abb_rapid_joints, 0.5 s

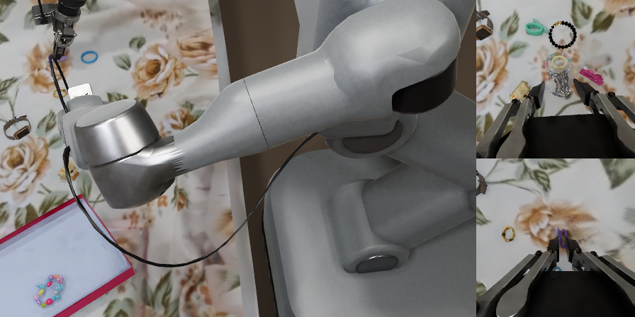R joints 9 36 -88 61 97 -21 -5, 575 -431 18, 38 8 -92, 20 -98 0, 15. L joints -15 -82 97 -71 -77 23 9, 459 -117 21, 8 -39 -92, -98 -20 0, 55. Camera 251 707 1146, -6 -57 -82, -99 10 0
T_ROB_R: MoveAbsJ [9.2,36.4,-88.2,60.8,97.2,-21.5,-5.0], vmax, fine, tool0;
T_ROB_R: g_MoveTo 15.3;
T_ROB_L: MoveAbsJ [-14.5,-82.0,96.5,-71.1,-77.1,23.3,8.7], vmax, fine, tool0;
T_ROB_L: g_MoveTo 55.3;

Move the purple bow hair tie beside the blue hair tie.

T_ROB_R: g_MoveTo 38.2;
T_ROB_L: MoveAbsJ [-12.6,-82.0,95.0,-69.7,-75.3,24.1,9.0], vmax, fine, tool0;
T_ROB_L: g_MoveTo 38.9;
